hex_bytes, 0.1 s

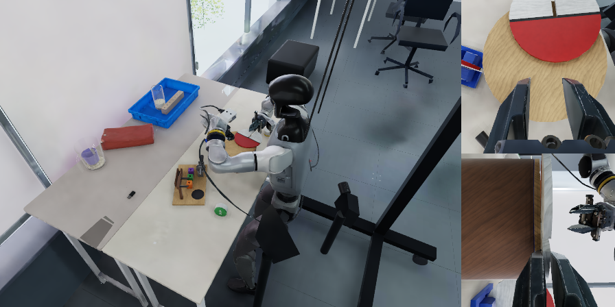R 97 861 1017, -53 -1 -85, -1 -100 1, 5. L 7 797 909, 43 79 43, 73 -3 -68, 25. Camera 966, 1 70 71, 100 -1 0

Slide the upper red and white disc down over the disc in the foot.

7FE7F280280A80180FAFB800800800800800800B05
